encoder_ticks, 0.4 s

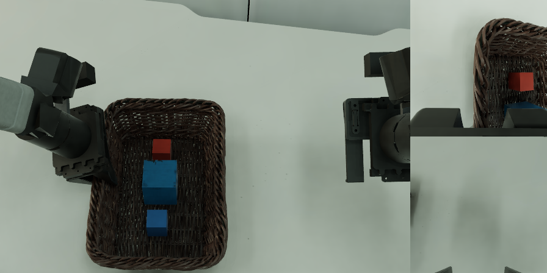R joints 25 74 50 -32 9 13, 275 -192 166, 57 10 -82, 16 -99 -1, 74. L joints -9 99 41 -7 14 -24, 296 194 44, 38 -31 -87, 11 -92 38, 12. Camera -220 -23 860, 60 8 -79, 13 -99 0
2331,2890,2613,1688,2146,2194,74,1942,3169,2519,1971,2207,1780,12

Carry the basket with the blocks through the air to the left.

2331,2890,2613,1688,2146,2194,74,1965,3064,2610,1833,2213,1783,0
